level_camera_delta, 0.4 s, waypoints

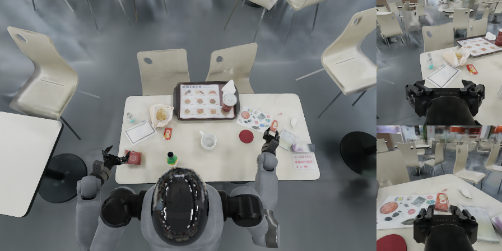R 536 1306 476, 40 48 78, 89 0 -46, 44. L -357 1189 323, 23 59 77, 96 1 -29, 102. Camera 1363, 1 93 36, 100 -1 0

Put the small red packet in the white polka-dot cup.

R419464482491450498494
